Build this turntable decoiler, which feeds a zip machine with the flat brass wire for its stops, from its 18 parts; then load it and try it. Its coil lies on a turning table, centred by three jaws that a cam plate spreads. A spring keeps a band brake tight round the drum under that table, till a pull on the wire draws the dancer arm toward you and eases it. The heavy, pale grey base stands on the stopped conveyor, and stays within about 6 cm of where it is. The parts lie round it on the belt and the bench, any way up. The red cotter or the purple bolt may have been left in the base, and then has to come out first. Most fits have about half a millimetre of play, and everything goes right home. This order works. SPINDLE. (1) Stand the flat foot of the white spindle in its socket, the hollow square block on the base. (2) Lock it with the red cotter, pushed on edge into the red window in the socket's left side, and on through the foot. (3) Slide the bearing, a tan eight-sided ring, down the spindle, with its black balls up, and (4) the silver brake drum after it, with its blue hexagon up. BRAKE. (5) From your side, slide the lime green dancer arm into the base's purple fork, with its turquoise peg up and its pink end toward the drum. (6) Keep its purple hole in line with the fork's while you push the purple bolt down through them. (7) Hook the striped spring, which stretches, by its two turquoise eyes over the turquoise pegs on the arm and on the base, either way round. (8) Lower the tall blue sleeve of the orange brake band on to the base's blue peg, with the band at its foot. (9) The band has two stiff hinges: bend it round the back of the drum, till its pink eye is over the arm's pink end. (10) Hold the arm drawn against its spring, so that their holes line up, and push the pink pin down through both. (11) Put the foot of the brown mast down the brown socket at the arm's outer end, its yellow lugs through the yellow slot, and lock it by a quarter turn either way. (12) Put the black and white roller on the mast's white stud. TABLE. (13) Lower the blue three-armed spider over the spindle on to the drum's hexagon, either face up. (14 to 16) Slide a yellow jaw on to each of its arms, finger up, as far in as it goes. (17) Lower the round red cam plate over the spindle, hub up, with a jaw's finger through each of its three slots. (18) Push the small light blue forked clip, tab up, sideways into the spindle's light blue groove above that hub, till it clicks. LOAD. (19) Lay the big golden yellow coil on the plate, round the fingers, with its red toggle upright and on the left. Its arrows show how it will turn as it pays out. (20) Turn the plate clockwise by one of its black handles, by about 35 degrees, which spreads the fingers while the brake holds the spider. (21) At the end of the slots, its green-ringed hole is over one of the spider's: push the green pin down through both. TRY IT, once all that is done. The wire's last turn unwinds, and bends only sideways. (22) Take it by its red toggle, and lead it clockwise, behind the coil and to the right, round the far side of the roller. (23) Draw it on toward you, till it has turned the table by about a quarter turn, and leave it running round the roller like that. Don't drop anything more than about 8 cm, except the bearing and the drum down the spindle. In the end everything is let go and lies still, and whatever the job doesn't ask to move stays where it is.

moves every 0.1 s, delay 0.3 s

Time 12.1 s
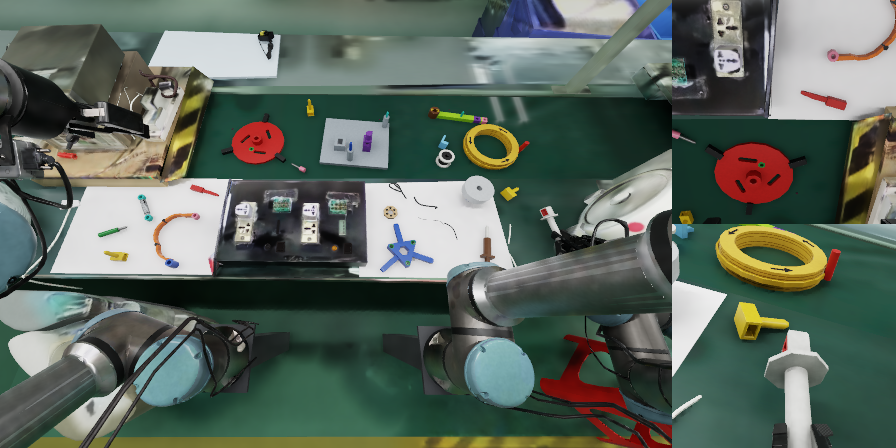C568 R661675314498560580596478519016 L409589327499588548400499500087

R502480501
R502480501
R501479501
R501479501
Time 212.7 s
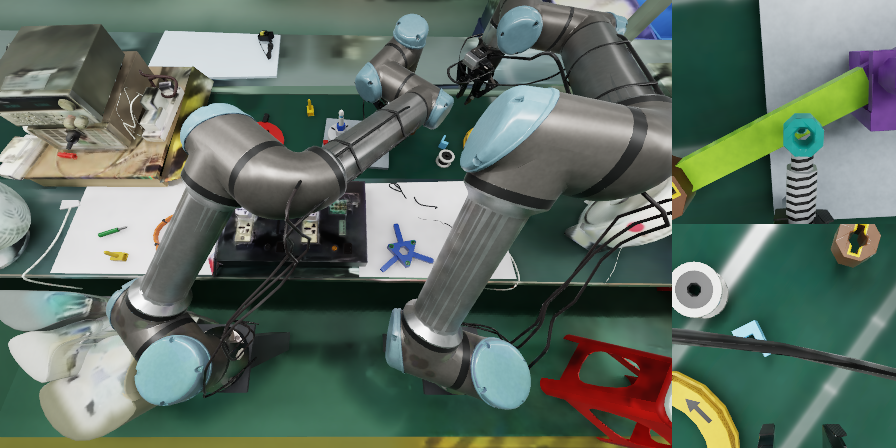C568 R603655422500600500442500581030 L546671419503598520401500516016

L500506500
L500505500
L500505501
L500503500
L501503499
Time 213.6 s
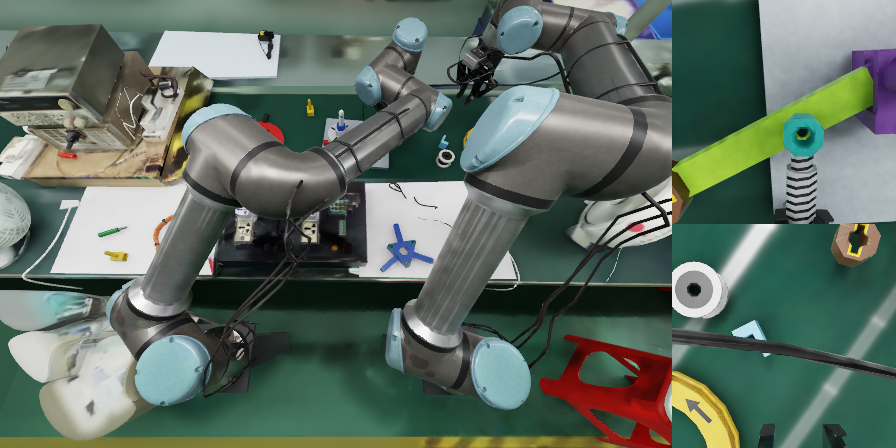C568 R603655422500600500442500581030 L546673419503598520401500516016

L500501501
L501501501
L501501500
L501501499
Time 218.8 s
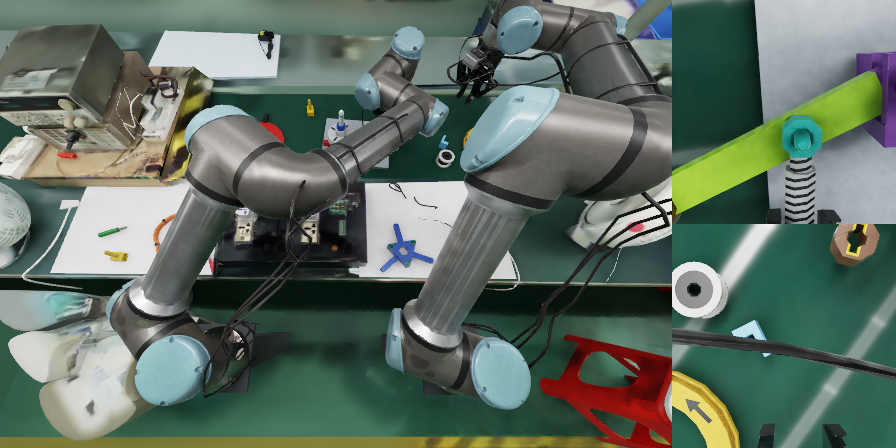C568 R603655422500600500442500581030 L545677419503598520401500516024

L501480501
L501485501
L501490501
L501492501
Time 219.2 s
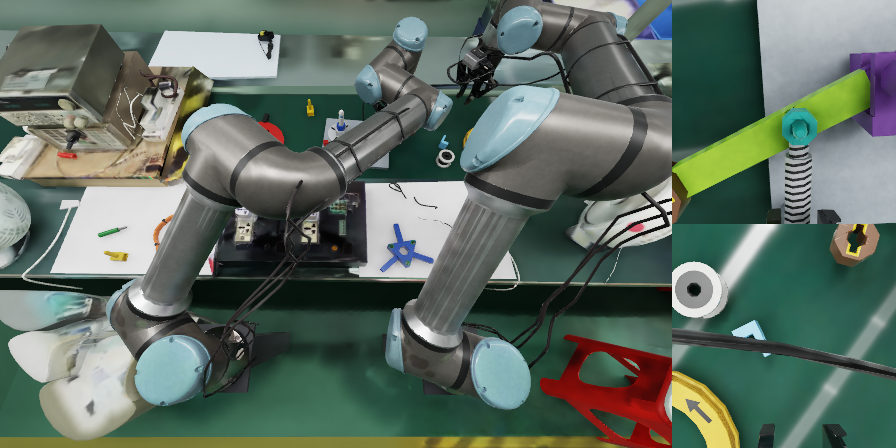C568 R603655422500600500442500581030 L545672419503598520401500516024

L501494501
L501496500
hold
hold
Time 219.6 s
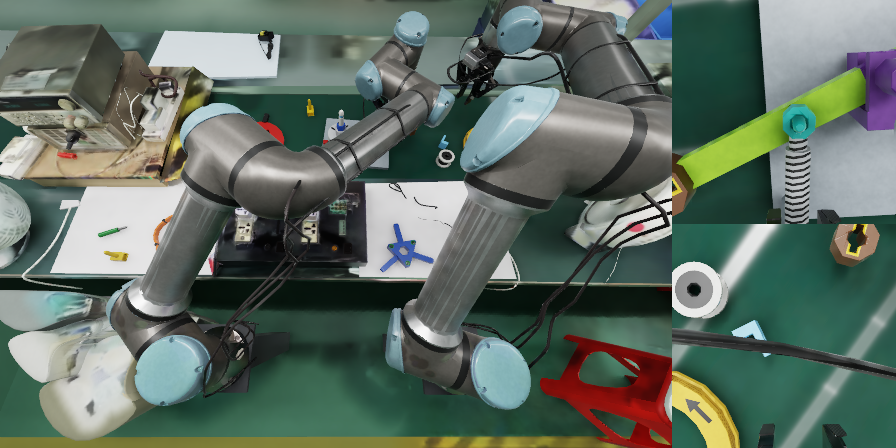C568 R603655422500600500442500581030 L545670419503598520401500516024

hold
L500502500
L500502500
L499502500
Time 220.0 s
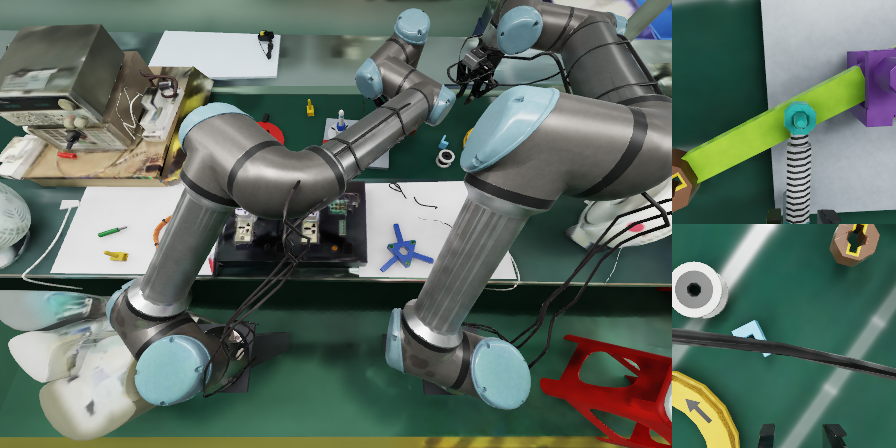C568 R603655422500600500442500581030 L546668419504598520401500516024

L499503500
L499502500
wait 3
L496500501
L483498502499499501500
L464494504
L441487506498497501500
L416480506498495501500
L391477503498494501500
L368475497497492501500
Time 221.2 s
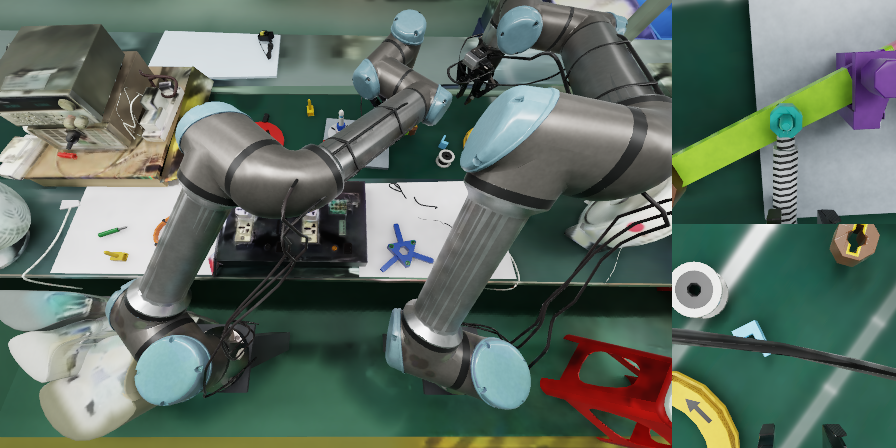C568 R603655422500600500442500581030 L542669419503598520401500516024

L393479495498494501500
L379480486497493501500
L365480474497492501500
L390484477498493500500
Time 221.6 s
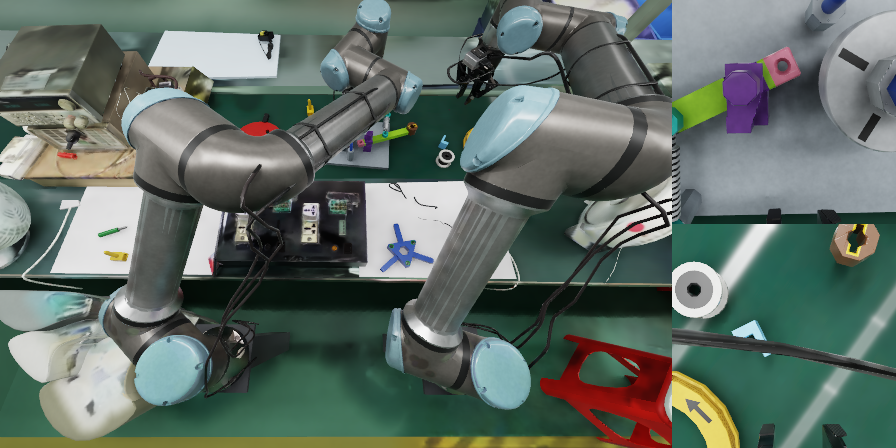C568 R603655422500600500442500581030 L518664420501598518401499511024

L373485464497492500500
L360487448497491500500
L386490455497493500500
L372493439497492500500
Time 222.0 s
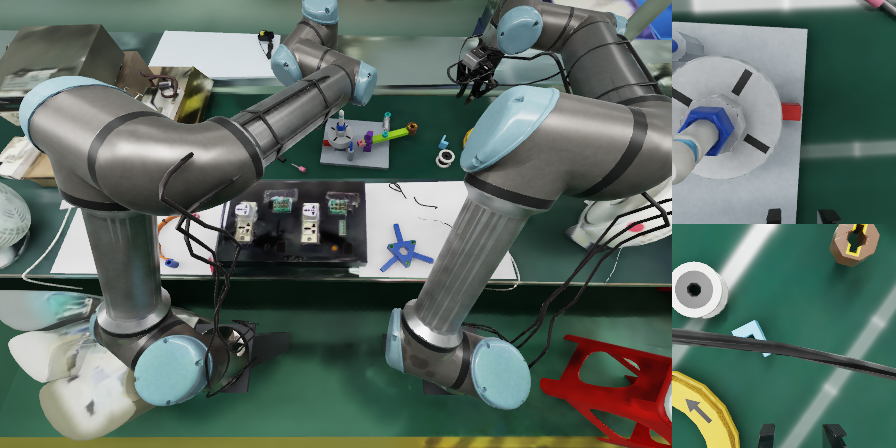C568 R603655422500600500442500581030 L488660415499599515400498505024

L407495452498494500500
L392498434497493500500
L381502415497491500500
L403503427497493500500
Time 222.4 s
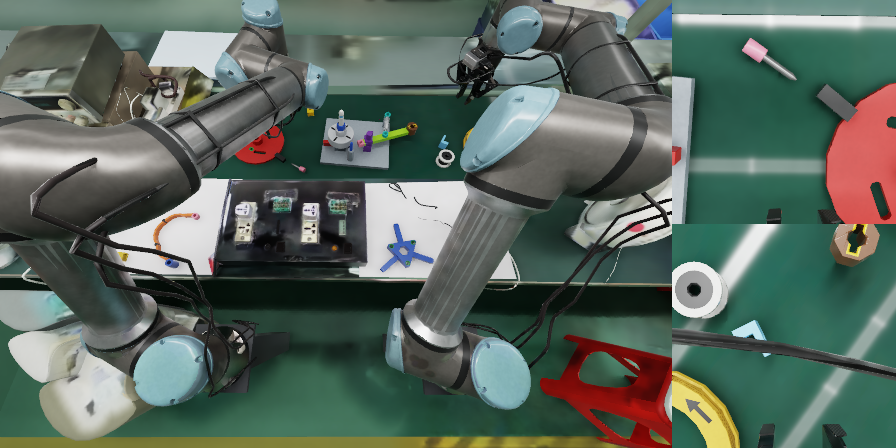C568 R603655422500600500442500581030 L458658404498599512400498498024

L395507409497492500500
L425506431498494499500
L418511414497493499500
L415516399497492499500
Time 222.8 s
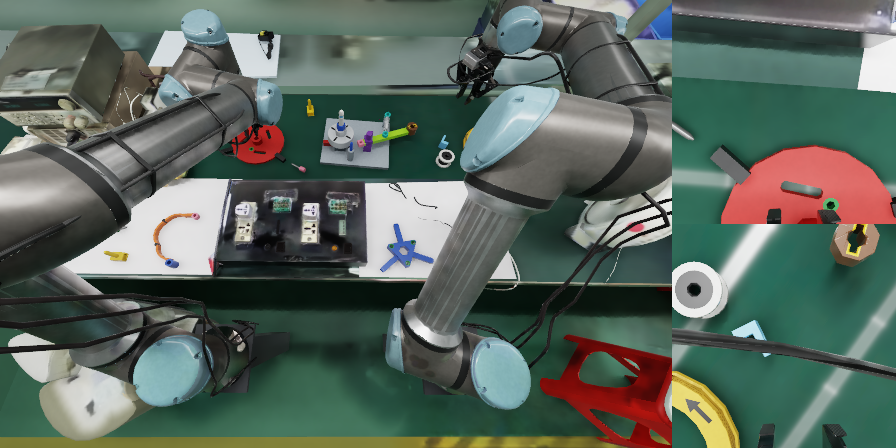C568 R603655422500600500442500581030 L432658387497600509400498492024

L432514416498494499500
L431518403498493499500
L436522398498493499500
L439525391497492499500
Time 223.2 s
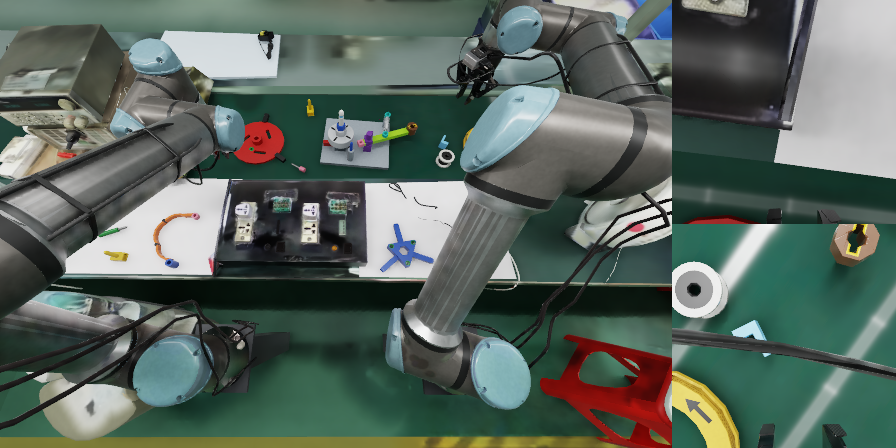C568 R603655422500600500442500581030 L412661366497600507401498486024

L446527391497492499500
L455526400498493499500
L466523417498494499500
L477518439499496499500
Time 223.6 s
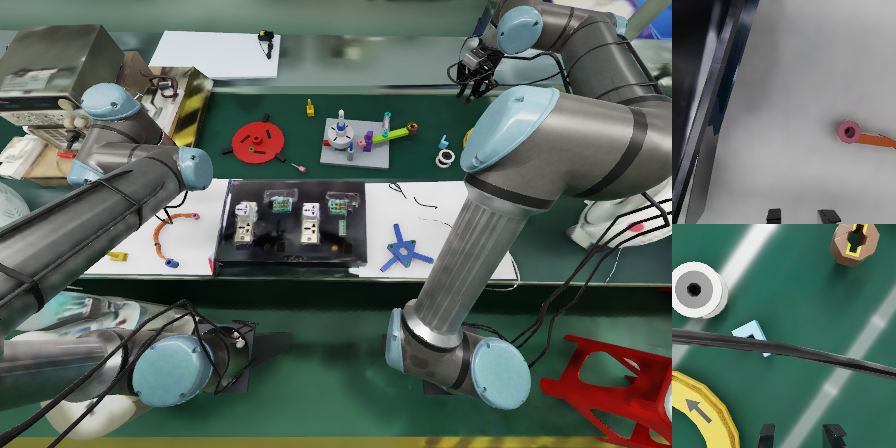C568 R603655422500600500442500581030 L396666342497600504402498480024

L486512461
L493506478
L497503489
L499501495
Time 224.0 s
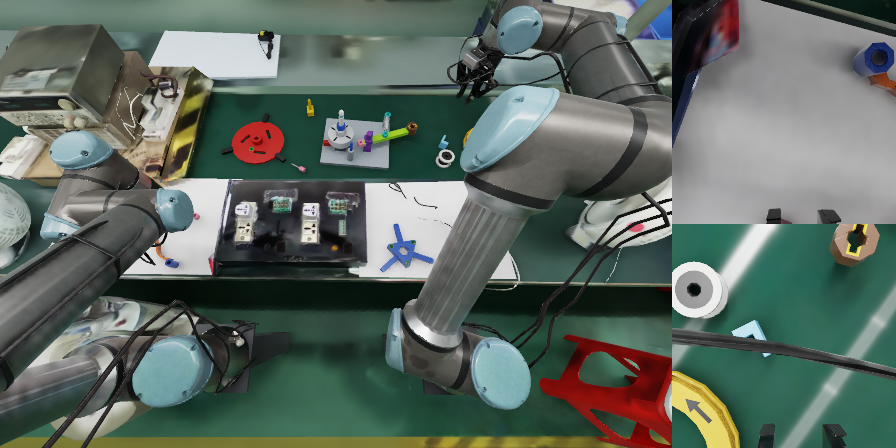C568 R603655422500600500442500581030 L387672321498600502403499475024

L500500498
hold
hold
hold
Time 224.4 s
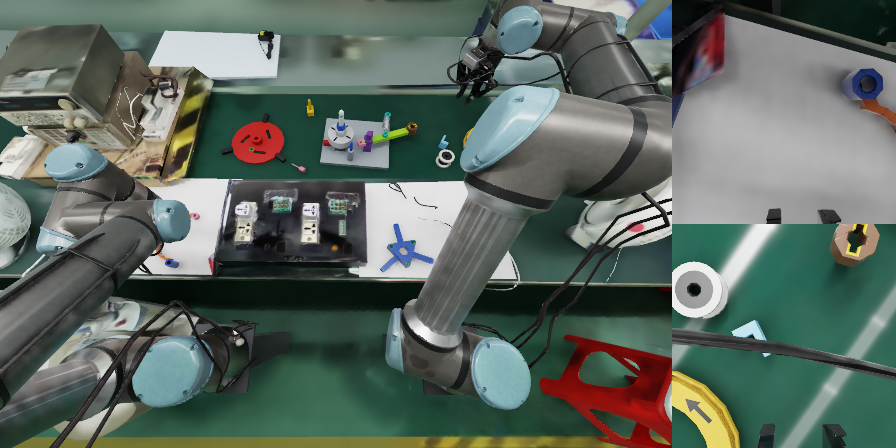C568 R603655422500600500442500581030 L386673317498600502403499475024

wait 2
L489500484499498499500
L471501452498494498500
L463502436497492498500
L468502443497493498500
L479502459498495499500
L489501476499497499500
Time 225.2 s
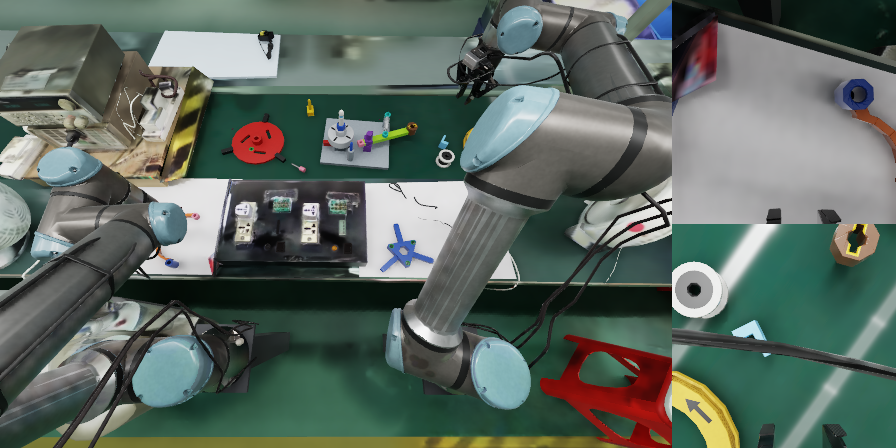C568 R603655422500600500442500581030 L383673313499600502404499473024

L495501488
L498501494
L499501497
hold
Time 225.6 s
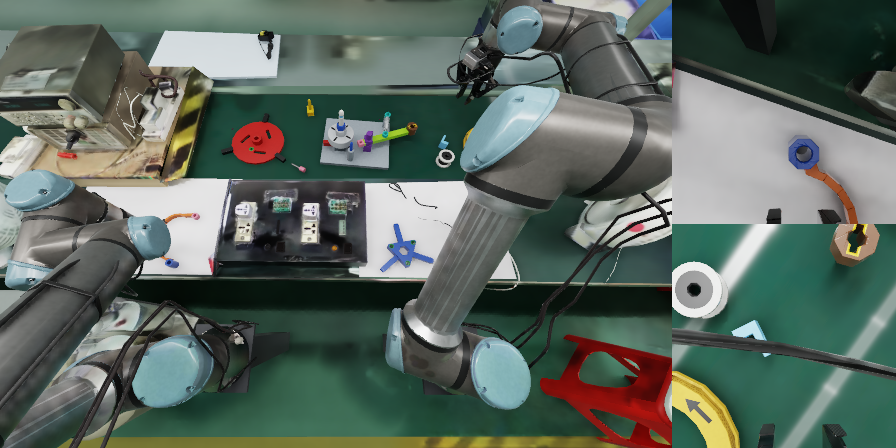C568 R603655422500600500442500581030 L377673302500600500405500468024

hold
hold
hold
hold
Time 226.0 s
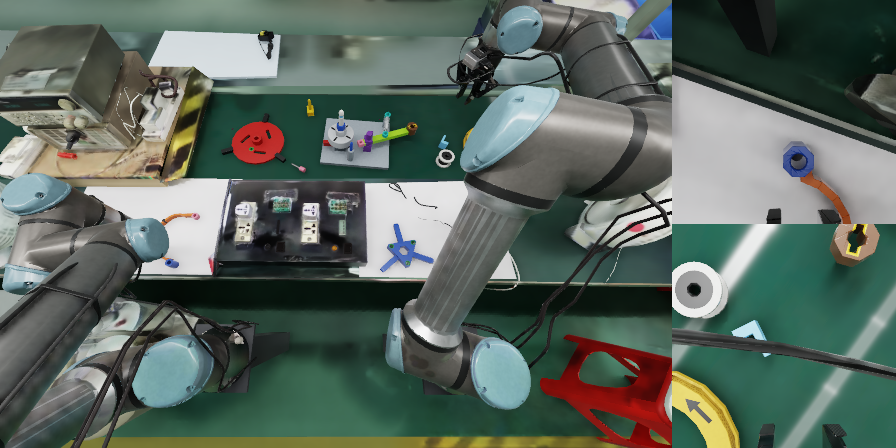C568 R603655422500600500442500581030 L377673300500600500405500468024

L502503496500500500510
L503507492500500500510
L504510488500500500510
L504511487500501500510
L504512488500501500505
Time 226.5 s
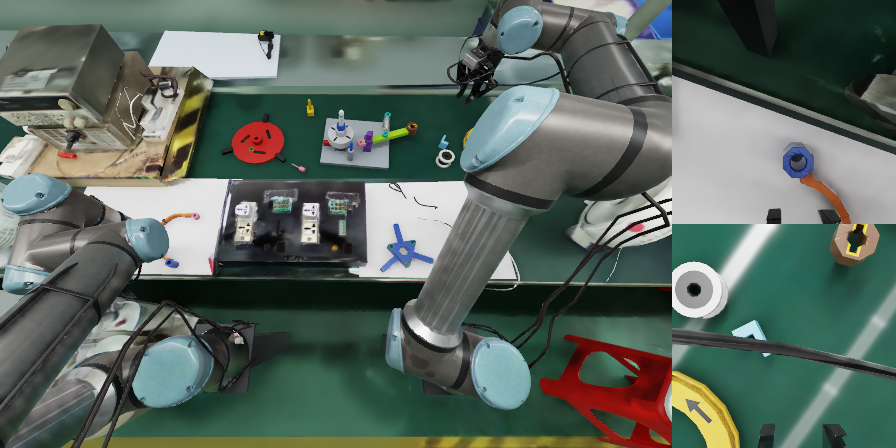C568 R603655422500600500442500581030 L377674300501600500405500468024

L503513489
L503512491
L502512492
L502511493
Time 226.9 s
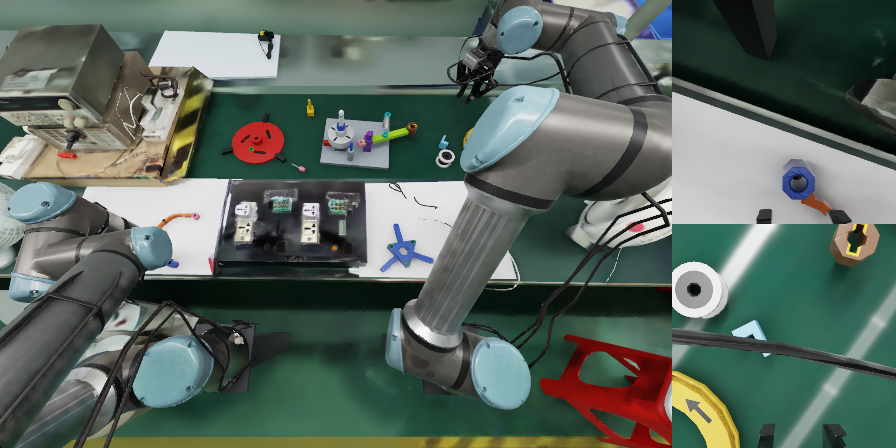C568 R603655422500600500442500581030 L378676297501600500405500468034

L502510494
L502509494
L502509495
L502508495
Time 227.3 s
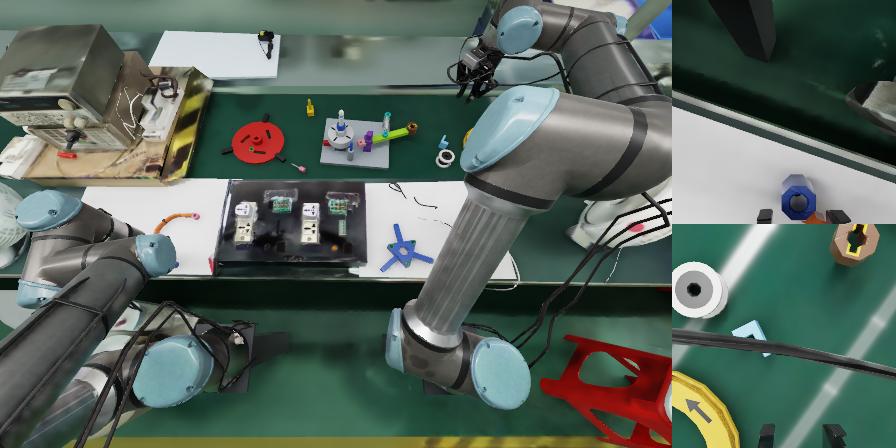C568 R603655422500600500442500581030 L378679295501600500405500468033

L501506496
L501506498
L501506499
L500506500
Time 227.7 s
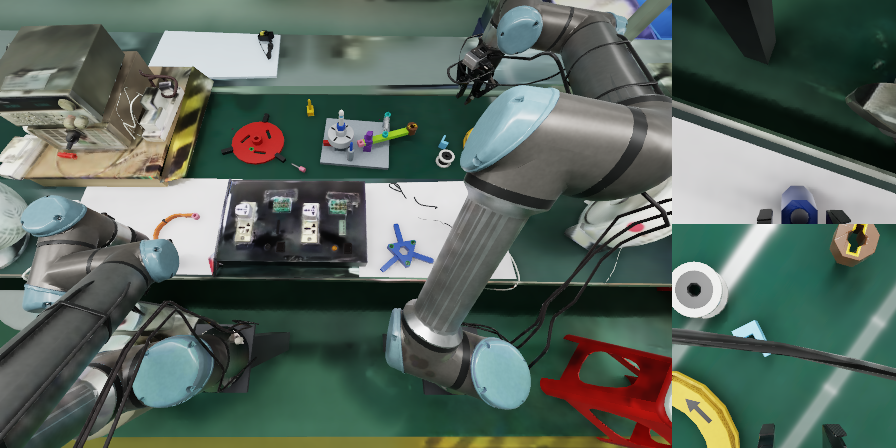C568 R603655422500600500442500581030 L379681294501600500405500469033

L500505500
L500505500
L500504500
L500504500
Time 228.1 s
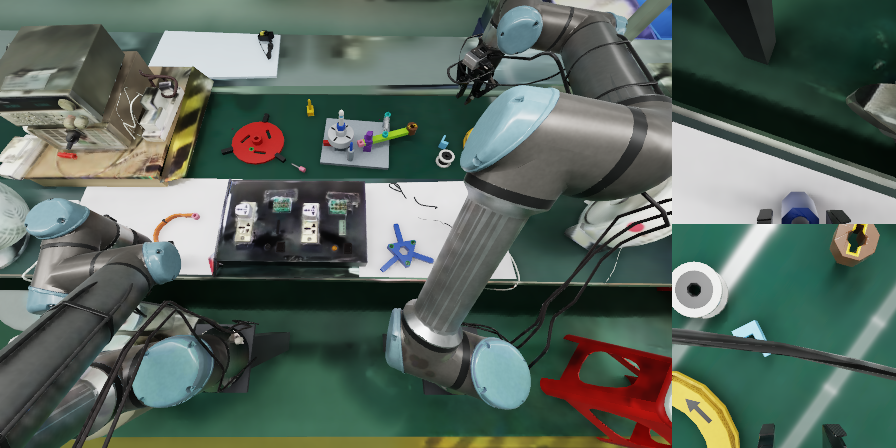C568 R603655422500600500442500581030 L379683293501600500405500469033

L500504500
L500504500
L500504500
L500505500
